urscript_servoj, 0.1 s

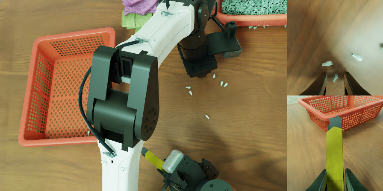R joints 73 116 37 64 10 3, 172 190 79, 46 85 -26, 88 -48 0, 20. L joints -14 133 103 -61 0 53, 426 151 14, -2 1 -100, -92 -40 1, 19. Camera -1 -2 852, 38 30 -88, 14 -95 -27
servoj([1.2741, 2.0180, 0.6395, 1.1193, 0.1824, 0.0471]) # right
rq_move(200) # right
servoj([-0.2513, 2.3189, 1.7973, -1.0642, -0.0048, 0.9235]) # left
rq_move(201) # left

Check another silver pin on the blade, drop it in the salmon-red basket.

rq_move(255) # right
servoj([-0.2485, 2.3149, 1.7953, -1.0638, -0.0038, 0.9263]) # left
rq_move(255) # left
